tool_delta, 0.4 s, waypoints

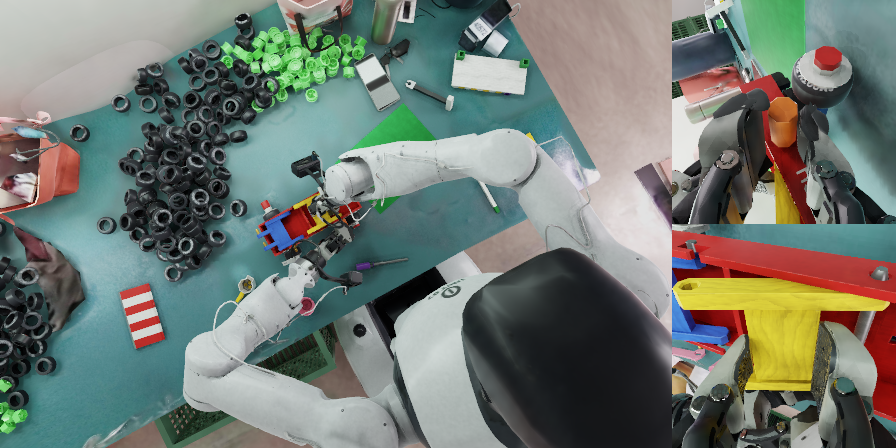R -48 1162 88, -35 91 -21, 80 41 44, 40. L 23 1184 33, 63 43 65, -38 90 -23, 18. Camera 1265, 0 100 4, 100 0 0

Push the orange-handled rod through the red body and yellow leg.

R500500500500500500460 L494499501500499500482
